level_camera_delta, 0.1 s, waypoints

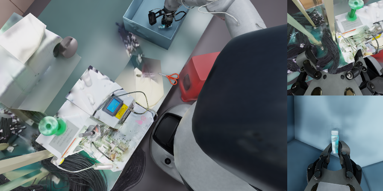R 143 948 628, -6 100 -6, -12 5 99, 19. L -303 602 -255, -50 57 65, 80 1 60, 121. Camera 975, 0 98 18, 100 0 0

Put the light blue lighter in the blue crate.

R498507499500500501487
